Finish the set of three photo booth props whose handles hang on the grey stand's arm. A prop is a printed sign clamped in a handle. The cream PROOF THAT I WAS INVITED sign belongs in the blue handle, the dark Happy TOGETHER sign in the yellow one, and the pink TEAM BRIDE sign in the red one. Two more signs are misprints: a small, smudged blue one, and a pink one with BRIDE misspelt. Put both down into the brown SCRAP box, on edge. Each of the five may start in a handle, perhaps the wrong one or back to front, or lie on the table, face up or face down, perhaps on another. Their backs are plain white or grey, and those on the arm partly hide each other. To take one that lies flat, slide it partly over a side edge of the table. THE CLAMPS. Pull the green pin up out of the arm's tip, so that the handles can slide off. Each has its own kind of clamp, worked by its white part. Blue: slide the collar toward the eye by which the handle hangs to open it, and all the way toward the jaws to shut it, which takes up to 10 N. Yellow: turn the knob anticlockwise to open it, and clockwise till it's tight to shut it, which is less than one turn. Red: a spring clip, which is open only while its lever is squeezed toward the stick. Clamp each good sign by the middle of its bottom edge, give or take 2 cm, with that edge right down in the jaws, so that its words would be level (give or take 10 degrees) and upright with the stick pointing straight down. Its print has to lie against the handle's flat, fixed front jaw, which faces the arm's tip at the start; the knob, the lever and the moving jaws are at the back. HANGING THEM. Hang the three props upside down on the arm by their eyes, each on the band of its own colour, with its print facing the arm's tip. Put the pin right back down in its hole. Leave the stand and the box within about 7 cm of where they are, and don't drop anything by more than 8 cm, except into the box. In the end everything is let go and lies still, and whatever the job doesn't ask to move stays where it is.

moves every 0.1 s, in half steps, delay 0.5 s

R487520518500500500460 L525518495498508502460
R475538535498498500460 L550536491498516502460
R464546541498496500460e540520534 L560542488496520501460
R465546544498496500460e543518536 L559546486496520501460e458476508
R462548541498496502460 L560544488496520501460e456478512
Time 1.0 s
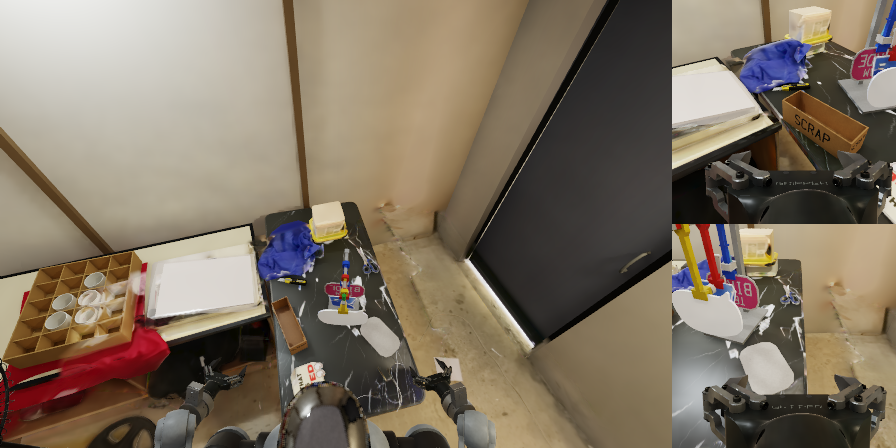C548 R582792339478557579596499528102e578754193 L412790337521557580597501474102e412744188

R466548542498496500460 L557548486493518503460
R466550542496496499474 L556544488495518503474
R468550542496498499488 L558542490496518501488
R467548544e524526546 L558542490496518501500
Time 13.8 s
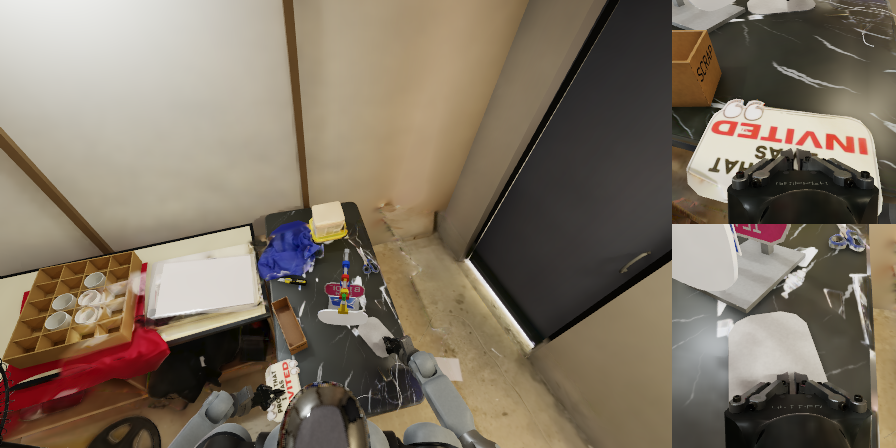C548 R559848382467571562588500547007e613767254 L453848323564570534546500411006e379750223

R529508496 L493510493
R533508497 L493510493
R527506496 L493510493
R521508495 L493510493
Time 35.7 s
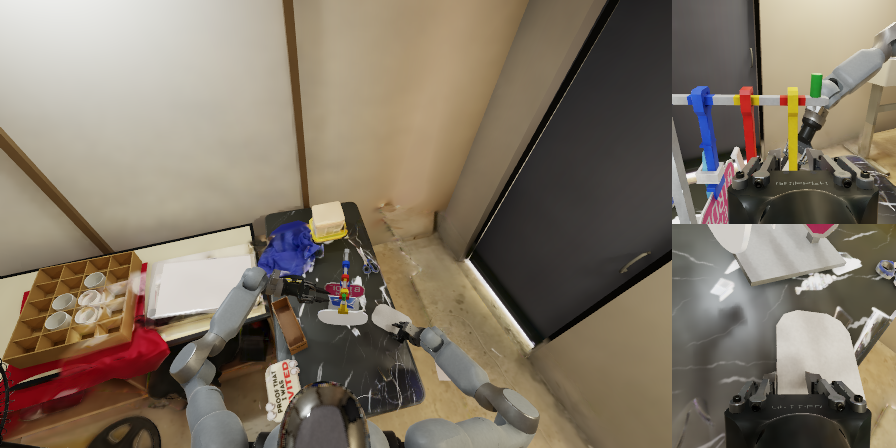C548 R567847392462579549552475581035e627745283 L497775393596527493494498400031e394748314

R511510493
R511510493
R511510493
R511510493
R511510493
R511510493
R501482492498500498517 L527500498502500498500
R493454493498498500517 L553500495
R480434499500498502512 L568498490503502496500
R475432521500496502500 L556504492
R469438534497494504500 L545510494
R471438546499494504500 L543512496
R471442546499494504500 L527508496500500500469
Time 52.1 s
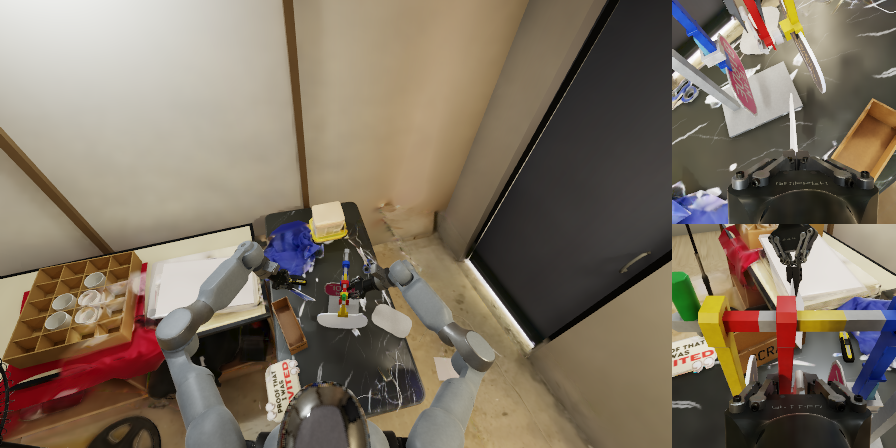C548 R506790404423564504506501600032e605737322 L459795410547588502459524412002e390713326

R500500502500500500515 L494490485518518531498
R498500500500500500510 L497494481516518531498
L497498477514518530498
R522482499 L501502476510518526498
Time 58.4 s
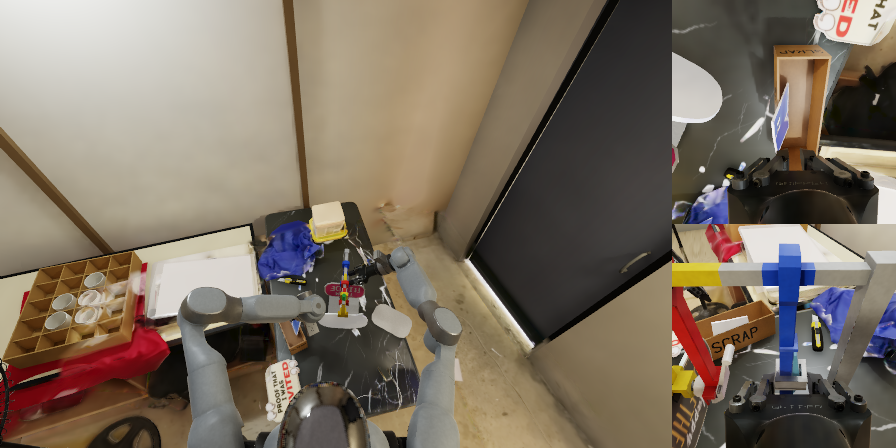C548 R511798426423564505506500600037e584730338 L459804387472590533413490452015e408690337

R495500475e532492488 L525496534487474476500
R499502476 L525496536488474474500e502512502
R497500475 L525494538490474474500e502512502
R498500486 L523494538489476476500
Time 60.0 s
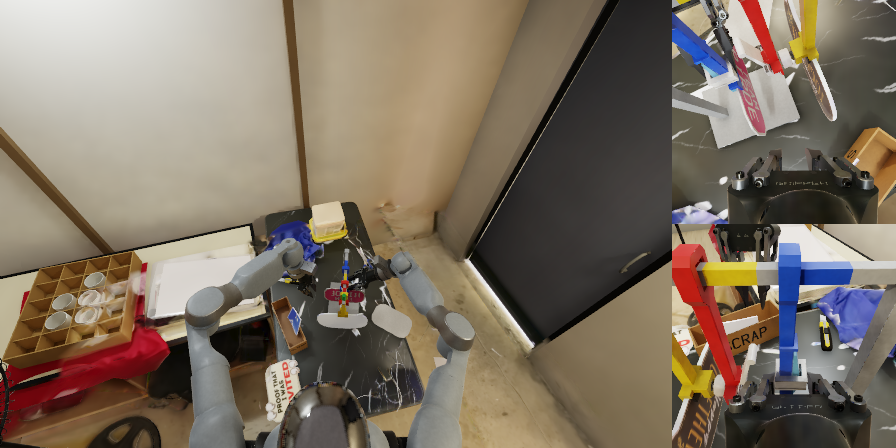C548 R511798420423564505506501600037e593729334 L480796408529596497462509408029e409702338

L508500511495492491500
L511500508495494493500
L513498508495492491500e508500503
L511498508495492491500e506500503
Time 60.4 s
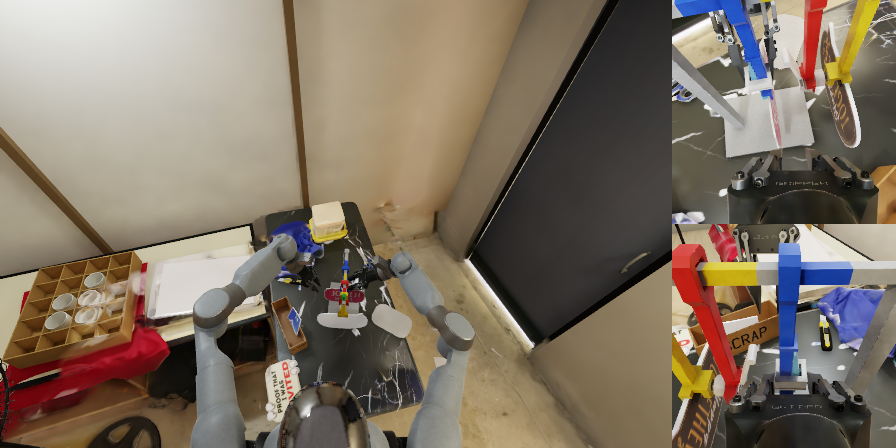C548 R511798420423564505506501600037e593729334 L486796414544589496479505402029e412708340

L505500509497494493500
L509500507497494492500
L511500506495494491500
L507500507497494493500
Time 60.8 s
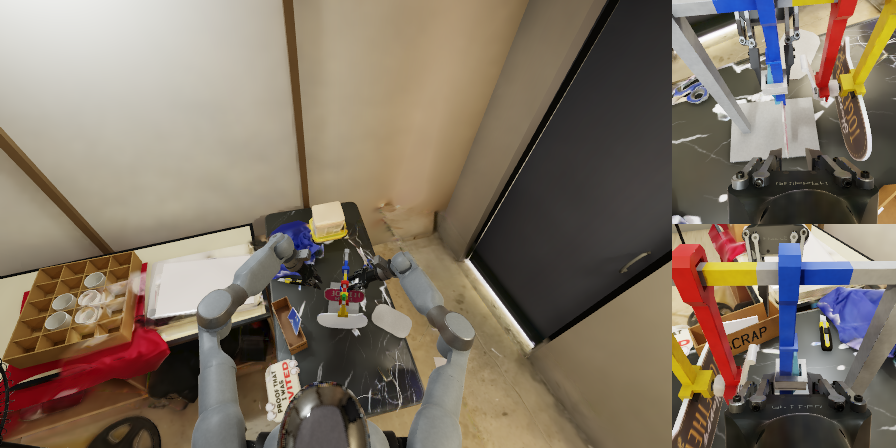C548 R511798420423564505506501600037e593729334 L488795417551586496487503401029e413710340

L506498503
hold
hold
hold
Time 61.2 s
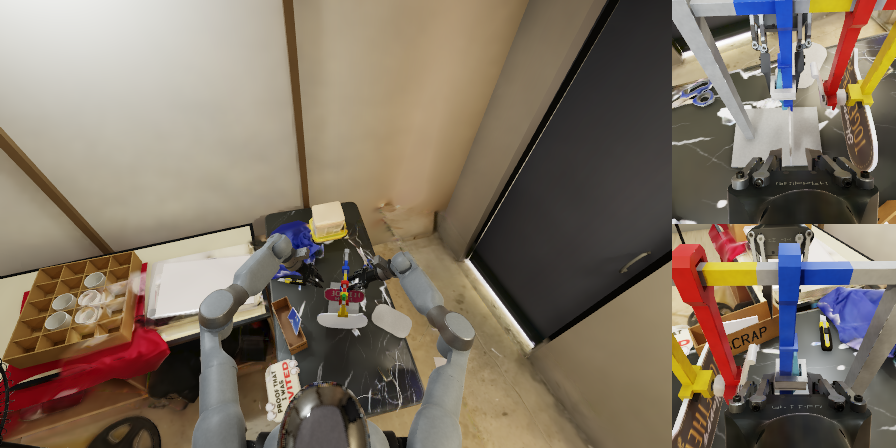C548 R511798420423564505506501600037e593729334 L489795418556583496492501400029e414711340

L519522497
L531542496498500500500
L535546493
L523534497
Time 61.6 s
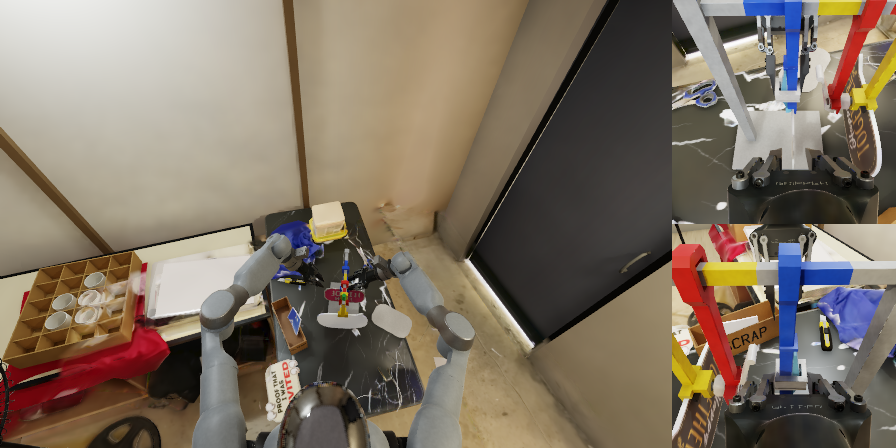C548 R511798420423564505506501600037e593729334 L490795419557582497494500400029e415713340

L514528500
L514524498
L514520498
L510516499
L506514499
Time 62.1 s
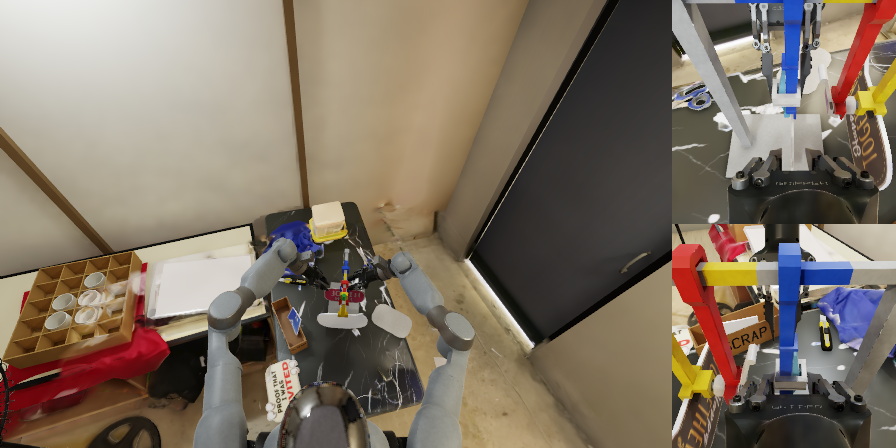C548 R511798420423564505506501600037e593729334 L495802418558581496494499400029e419716341

L506512499
L506512499
L508514499
L506514499
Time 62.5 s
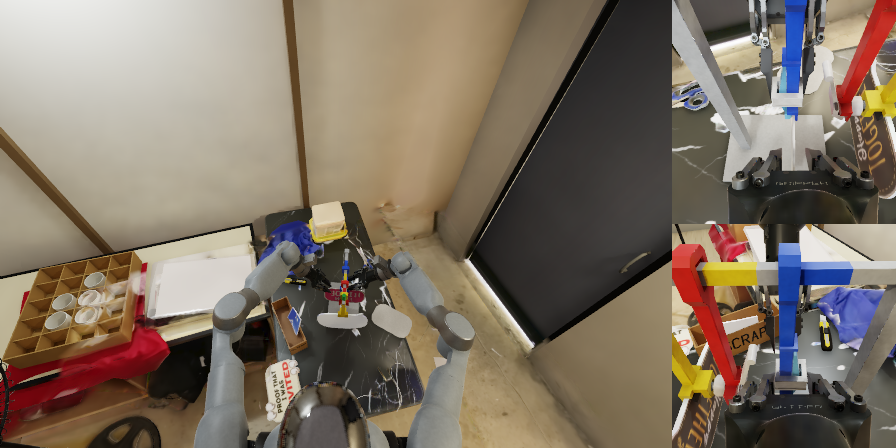C548 R511798420423564505506501600037e593729334 L498806418558581496494499400029e422718342

L504508499
L500504500498500502471
L500502500498502500471
L500502500500502500481
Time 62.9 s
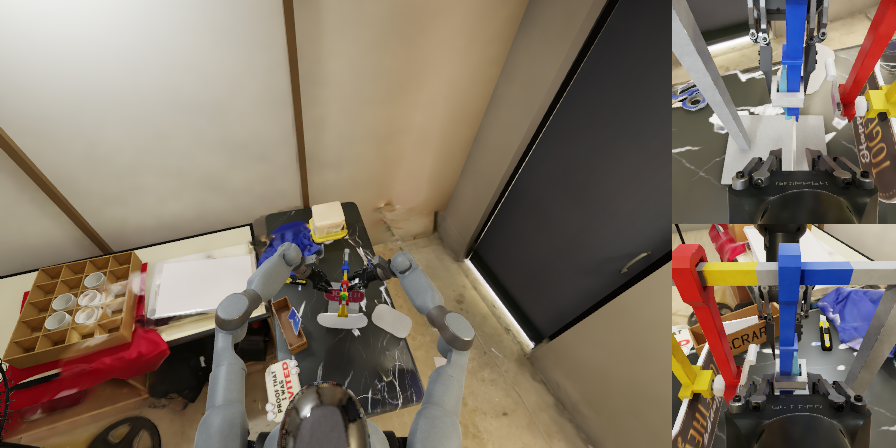C548 R511798420423564505506501600037e593729334 L500808418558581496494499400029e423719342

hold
hold
hold
hold
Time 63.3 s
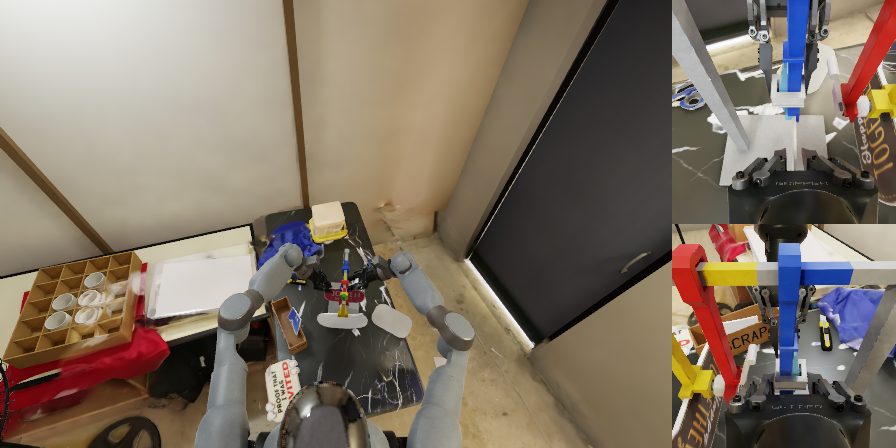C548 R511798420423564505506500600037e593729334 L500809418558581495494499400011e425720342

hold
hold
hold
R502486500
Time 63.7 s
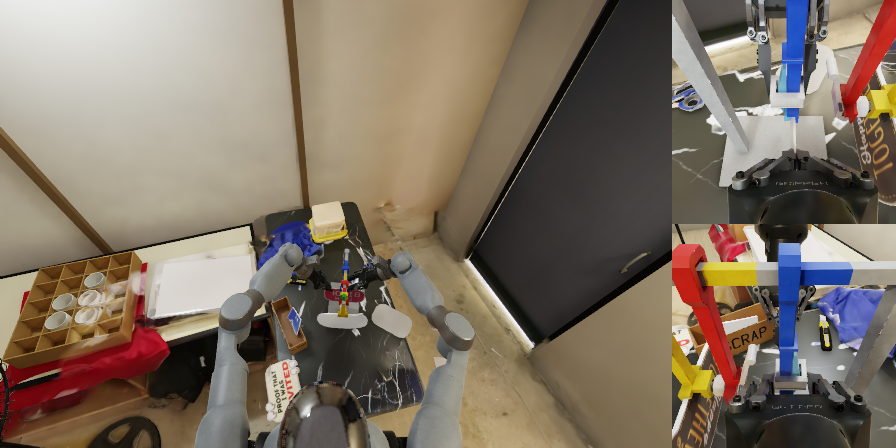C548 R511798420423564505506500600037e593729334 L500809418558581495493499400003e425720342

R502470500
R500458500
R498454502
R498452502
R498454502
R499474504
R499494504 L505496497
R499506504 L504496499
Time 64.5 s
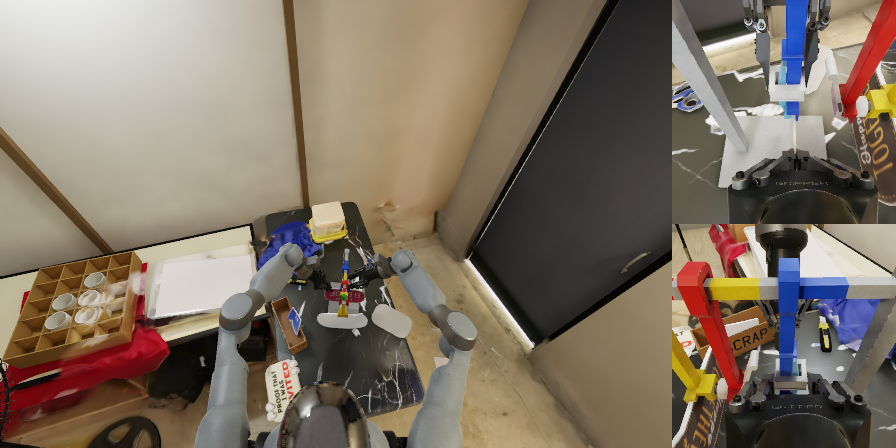C548 R511794420424565504506501600037e595727333 L501810418558582495493499400003e426720342

R501506504 L504496499
R501502504 L504498499
L504498499
L504498499
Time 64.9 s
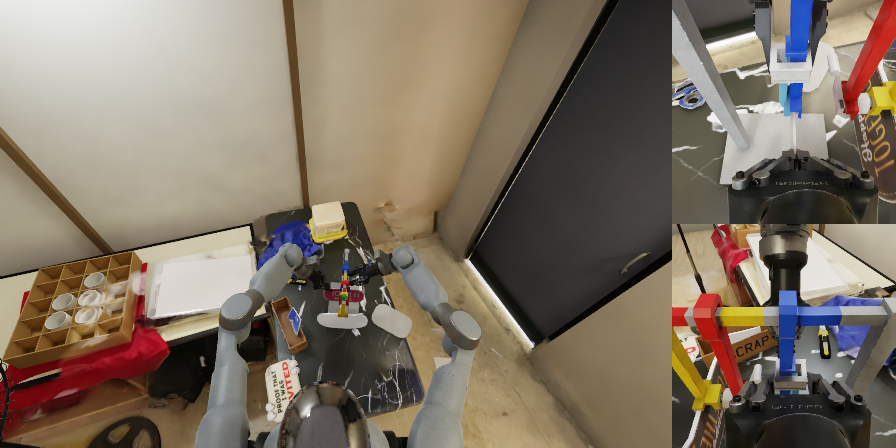C548 R511788420424564504506501600037e596725333 L500810418557582495494499400003e425720342

hold
hold
hold
hold
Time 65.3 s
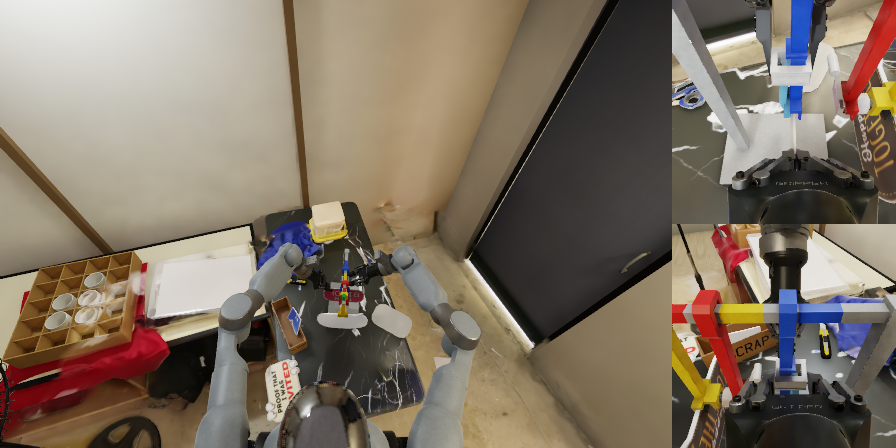C548 R511789420423564504506501600037e596725333 L500810418557582496494499400003e425720342

hold
L500524500
L498548500
L464544501
L430520506
L413506512
L418506508
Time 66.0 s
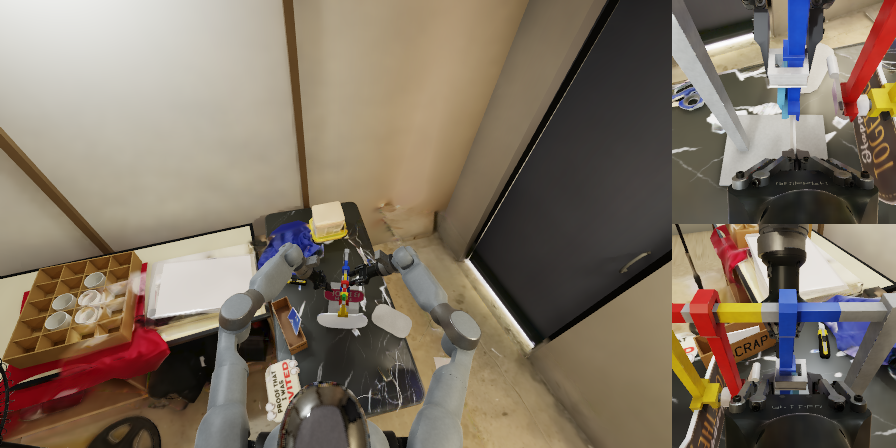C548 R511789420423564504506501600037e596726333 L500810418558581495493499400003e425721342

L423506505
L418506506
L441506506
L445494504
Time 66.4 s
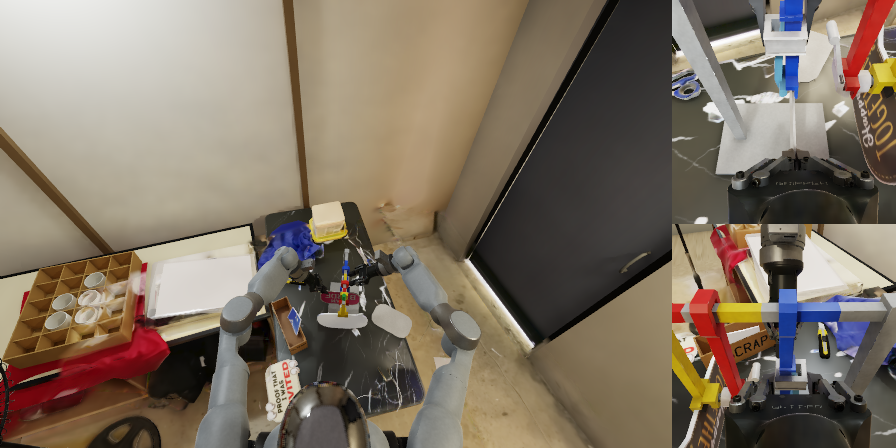C548 R511789420423564505506501600037e596726333 L493815418558581495493499400003e425723341

L437480499
L433476505
L453460501
L468444495
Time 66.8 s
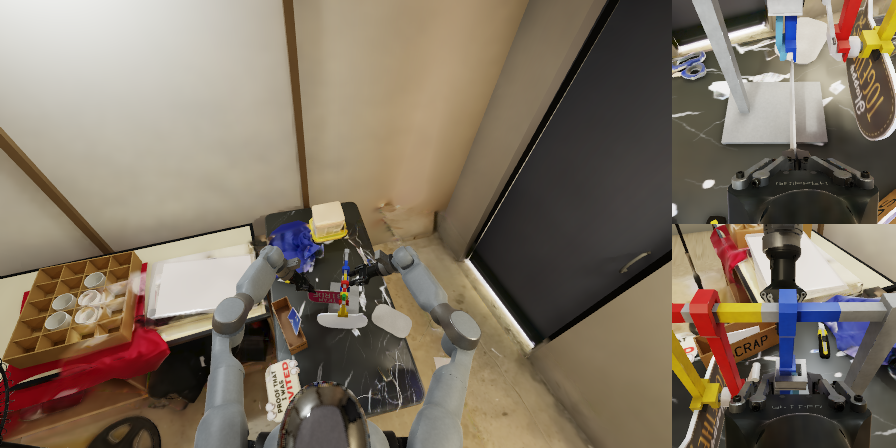C548 R511789420423564505506501600037e596726333 L479815419558581495493499400003e420723340

L468430495
L482456495
R500500500500500500514 L485458490500492500497
R500500500500500500514e502488502 L476448482498486502497
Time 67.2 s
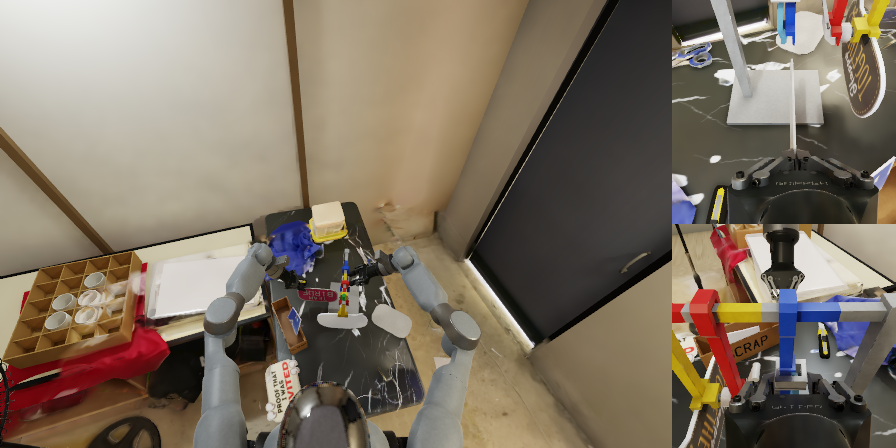C548 R511789420423564505506501600037e596726333 L468811420558581495493499400003e414720339

R500500500500500500513e502488502 L479458489500492502497
R504502499500498498505 L496472485500488500497
L493474479498476502497
R520480499 L483468475497470504497
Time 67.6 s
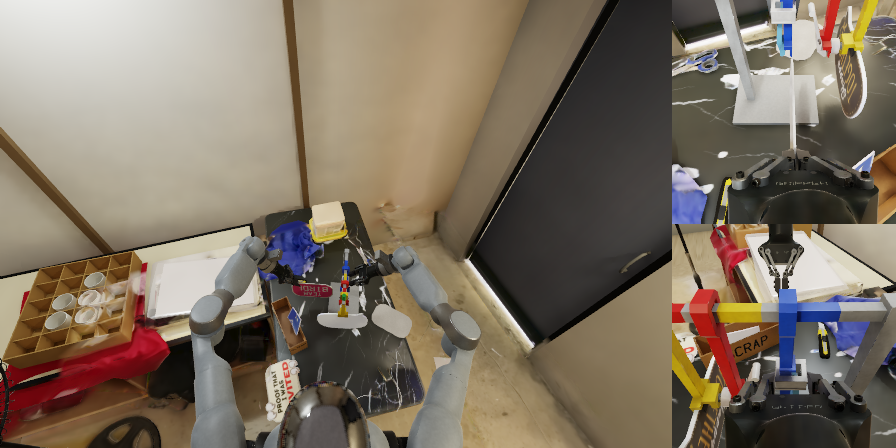C548 R511789420423564505506501600037e596725333 L463800419558582496495499400003e406714336

R543460496 L496472471498470502497
R559450500 L501478468498470502497
R557450500 L497482467497468504497
R531468498 L501482468497466504497
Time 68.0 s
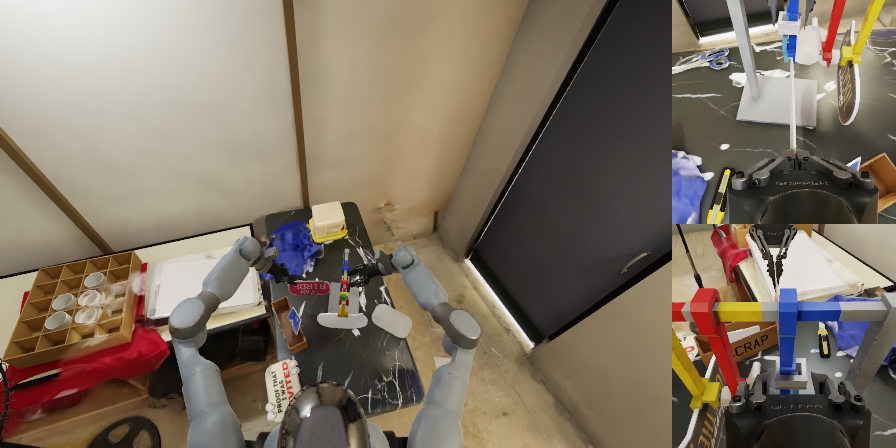C548 R511789420423564504506500600050e596724333 L459792417557582502507498400003e395709331

R510486499 L499484465497466504497
R497498495 L499488465497466504497
L497490465497466504497
L485494465497464508497
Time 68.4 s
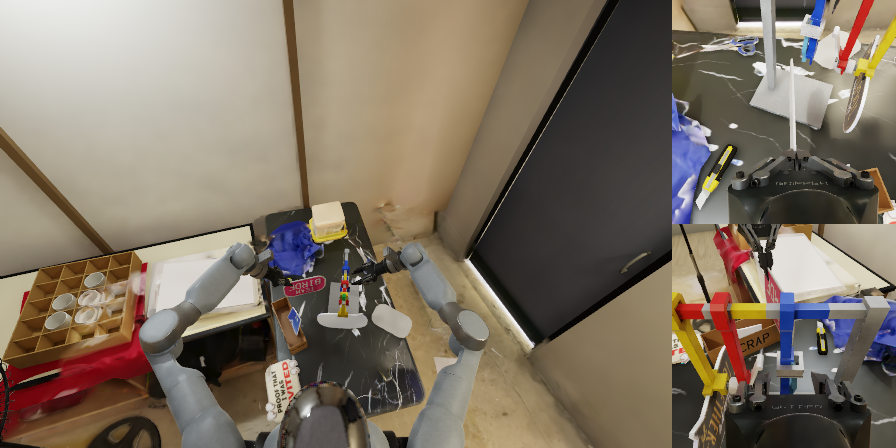C548 R520782419423564504506501600050e600721332 L456787412553584514532496405003e383706321

L483498463497464508497
L489496464497464508497
L491496462495464505497e499456482
Re504486501 L491496464497466504497
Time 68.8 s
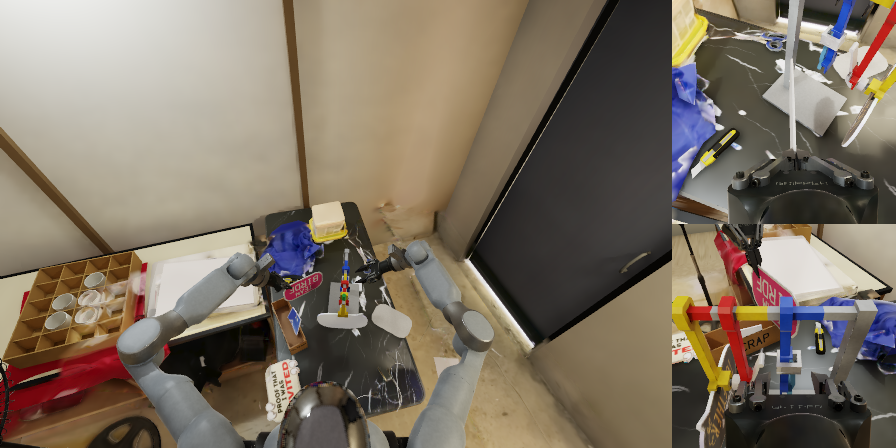C548 R522780419423564504506500600050e602720331 L457783407547584526556494417003e376699313

Re504486501 L493496467497464504497
R504502503 L493496467497464504497e503474492
L496492471499466504497e510464497
L492498469499464504497
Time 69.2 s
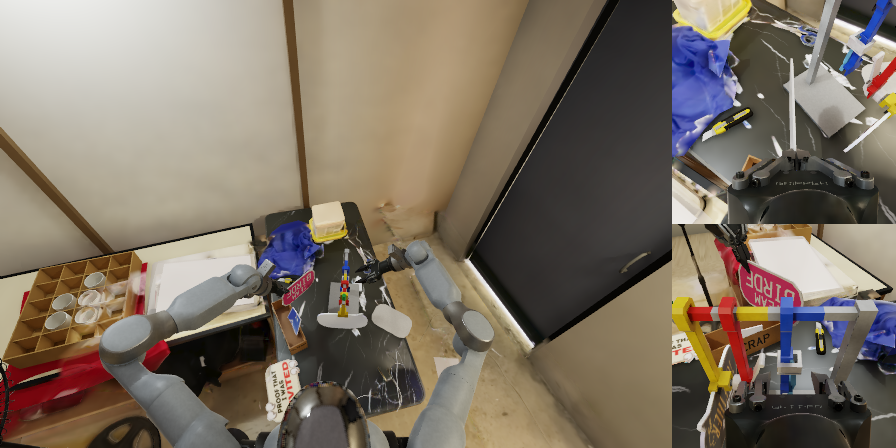C548 R522779419423564504506500600050e602719331 L455781402535586536577495437003e375683309

L493502467498464502497
L495502467498464502497
L492502469500464502497
L494504469502466502497
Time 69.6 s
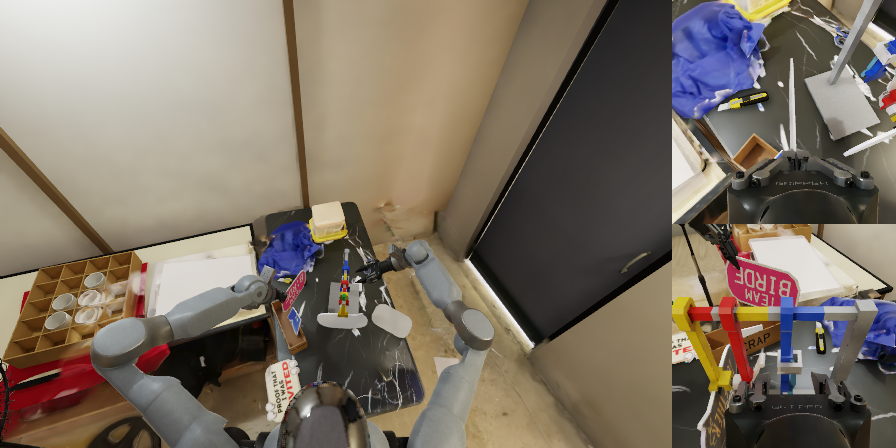C548 R522779419423564504506501600050e602718331 L453779396523588543592495461003e375679306

L494508469504466501497
Re504488499 L496516469504464499497
Re504486499 L495522467504464499497e503538523
L495530467508466499497e501552524
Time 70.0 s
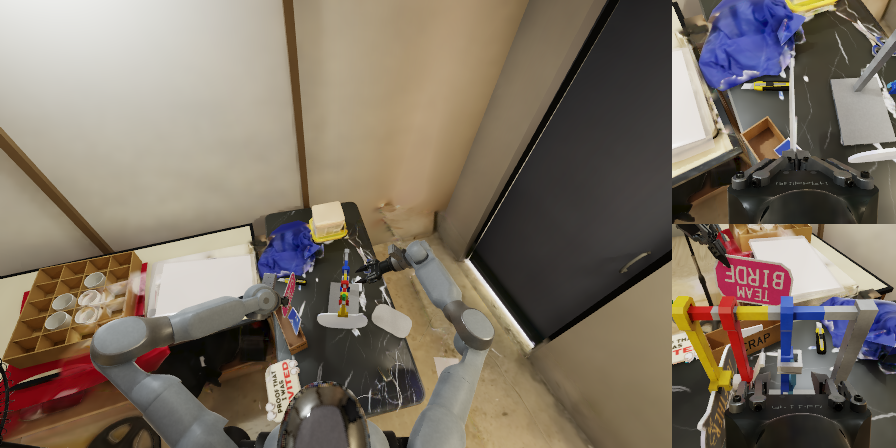C548 R522780419423564504506501600050e602718331 L451779390509588546599496488003e376676307

L497538467511466495497
L497546467509468495497
L496546469508470497497
L495560477506480499497e518552533
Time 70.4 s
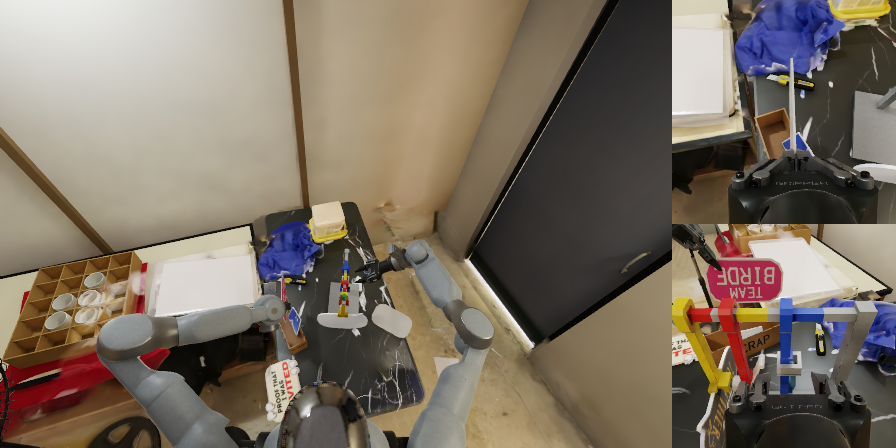C548 R522779419423564504506501600050e602717332 L449780385496587550599496516003e378676310

L496574483502488500497e512562528
L495578489500492500497
L498574498
L494558499
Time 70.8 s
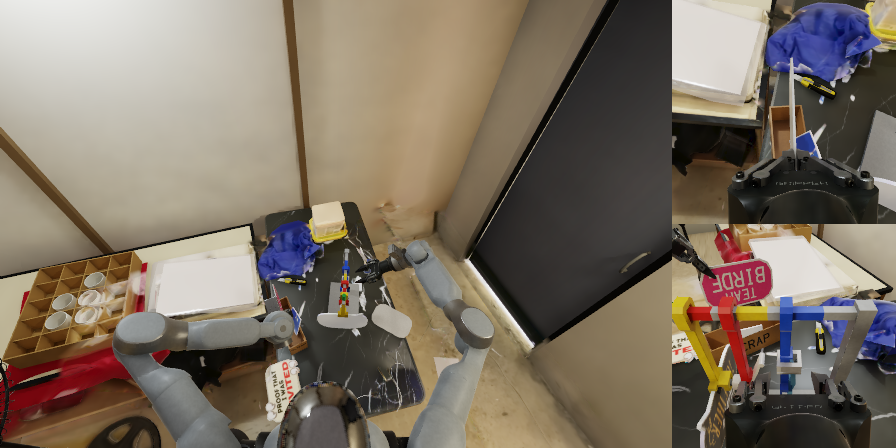C548 R522780419423564504506501600050e602716332 L448787380485582555591490540003e380685316

L492556499e499550504
Re504488499 L495556503e498558500
Re504488499 L490558497
L494532501
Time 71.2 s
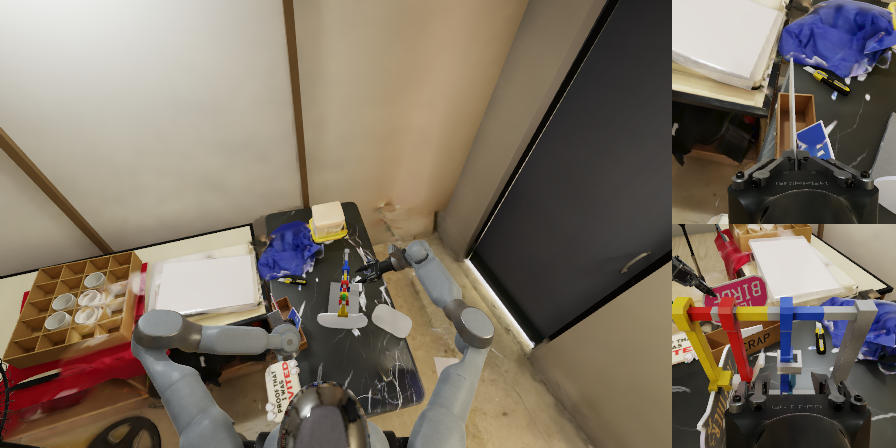C548 R522779419423564504506501600050e602716332 L449801377482581556588488546003e383695321

L496526501
L496528501e497534493
L494530499e493540491
L494524499
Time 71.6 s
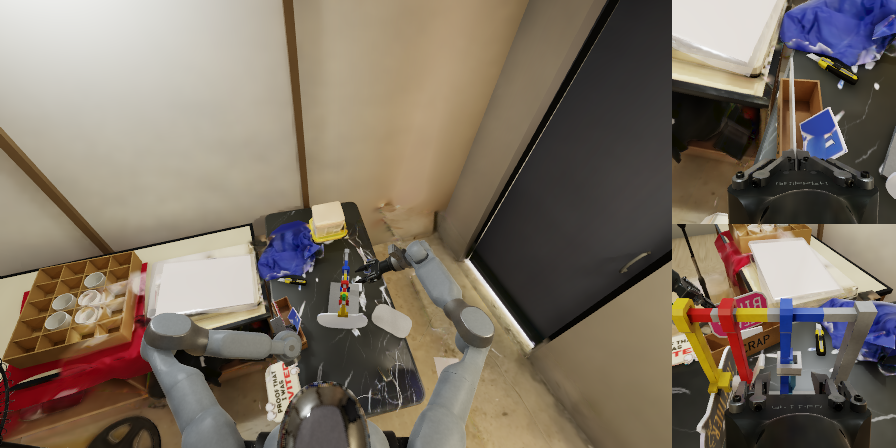C548 R522779419423564504506501600050e602715332 L448813377481581555588488546003e385704323

L494518501
L496516501
L496514501e495524491
L496514499e493528489
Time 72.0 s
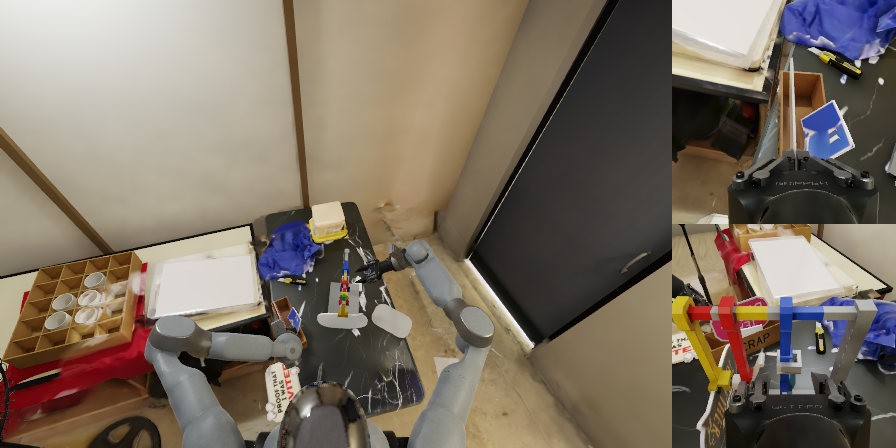C548 R522780419423564504506501600050e602715332 L449818377482581556588488546003e385709323

L492514499
Re504488499 L494514501
Re504488499 L496508501
L498504502
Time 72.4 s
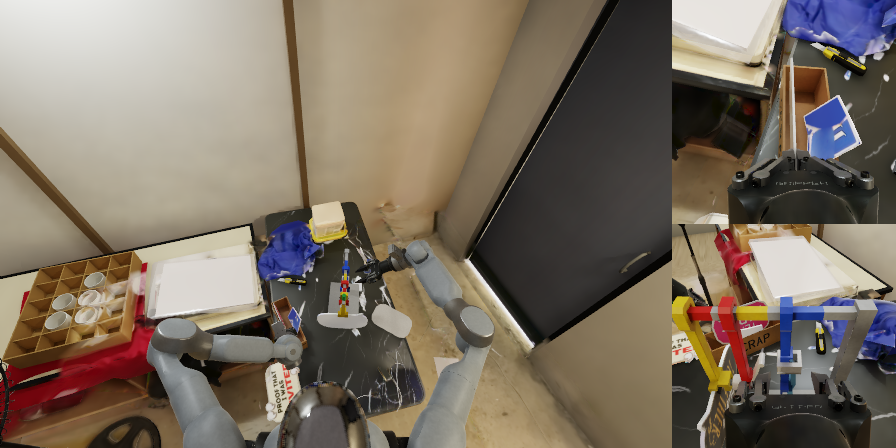C548 R522780419423564504506501600050e602715332 L449821377481581555588488546003e385712322

Le497508495
Le497508493
L492502499
L492502499
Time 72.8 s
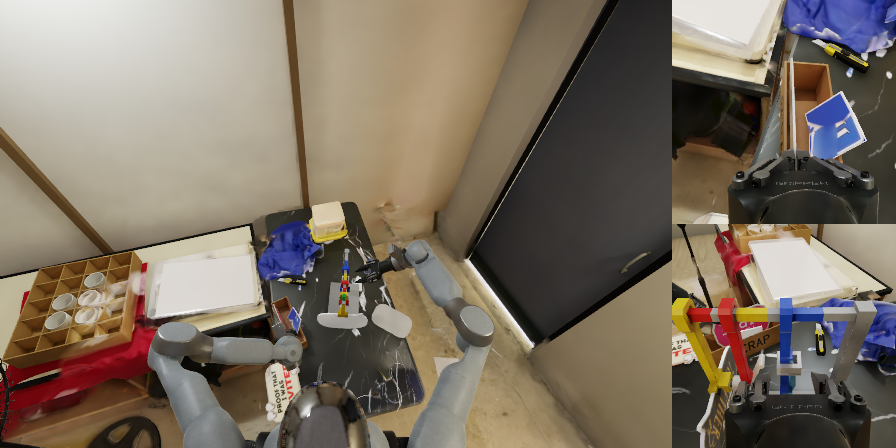C548 R522779419423564504506501600050e602714332 L448824377481581555588489547003e384716321

L494502499
hold
hold
hold
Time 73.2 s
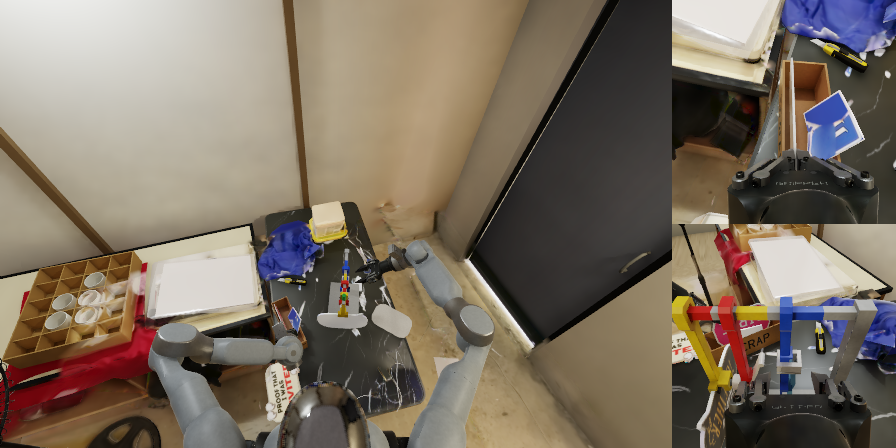C548 R522780419423564504506501600050e602713332 L449824377482581555588488547003e384717321

hold
hold
R500508470491510509481 L500498500500500500514
R500516441481518520481 L500500500500500500513
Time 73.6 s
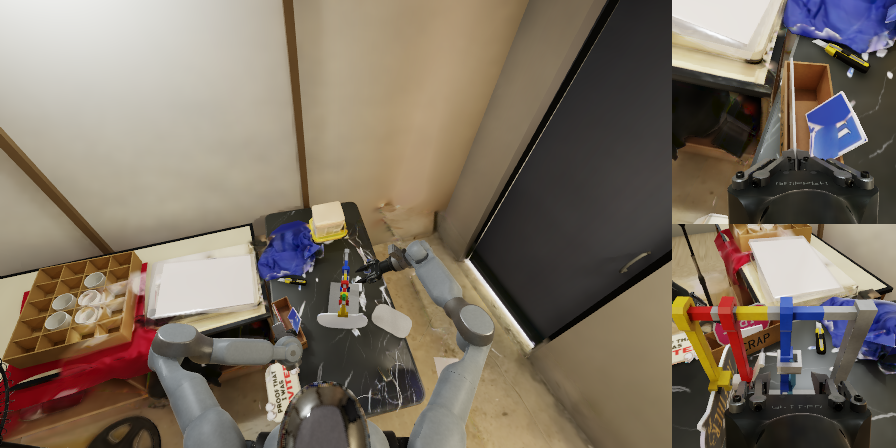C548 R522780419423564504506501600050e602713332 L448824377481581555588489547003e384717321

R505520448486512514486 L502500500500500500511
R501516450486512512500
R495510439479518519500 Le495512491
R503518450484510512500 Le493514491
R501518448486510514500
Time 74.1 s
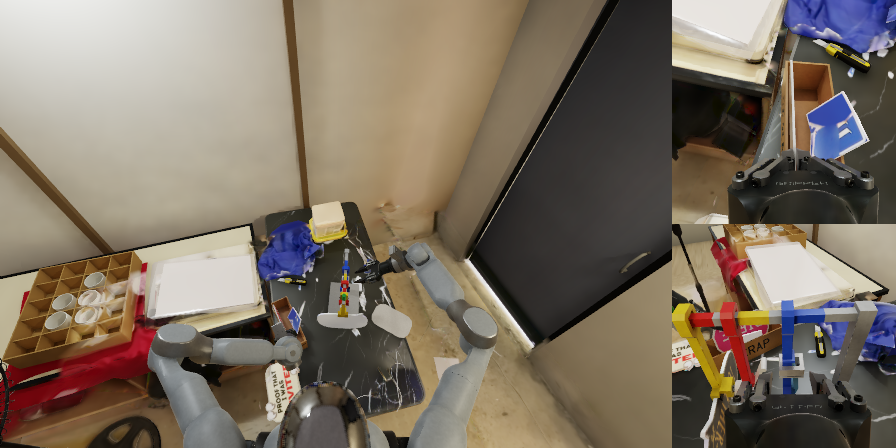C548 R522779417420560506511505599040e606714329 L448824377481581555588489547008e384717321

R497510439481518521500e541536437
R505520448484512512500e531530452
R500512460488508510500 L501470494
R497504461488510512500 L504442486
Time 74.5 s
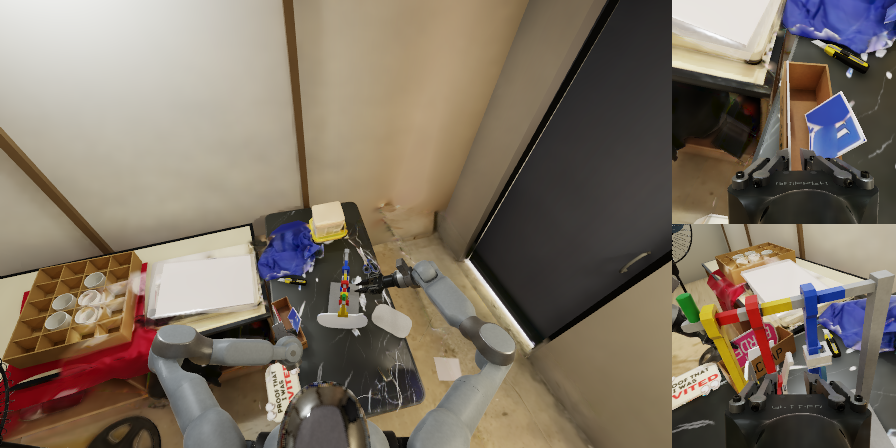C548 R523783407415552508520518596031e616719319 L448824377481581555588489547015e384718320

R503518448484512514500 L512426484e480484483
R501512466489508508500 L512452488e486496486
R499512462488508510500 L506452487
R501508454484514516500 L497440479
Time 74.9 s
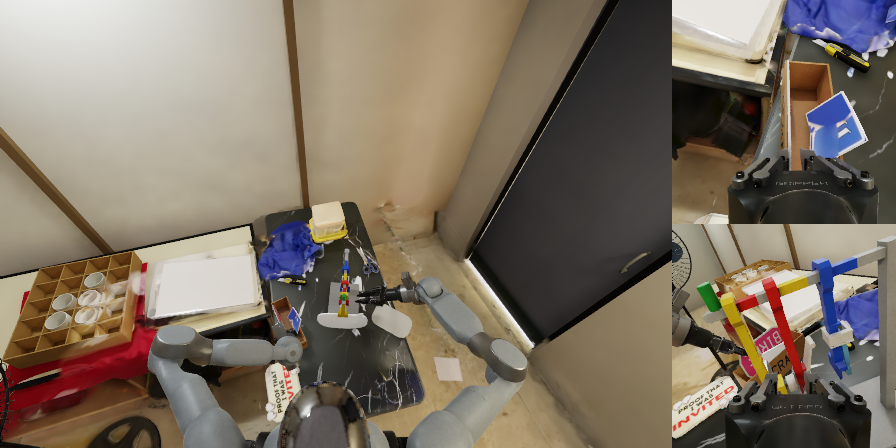C548 R522785398411544511526530592031e622724310 L448823376480581555588489547015e383718320

R503518448484514514500 L500436484
R500516445484512514500 L477462479502502498515
R498514441481514518500 L449482473505500497515
R501514448484512514500e517514450 L447494472503498496510
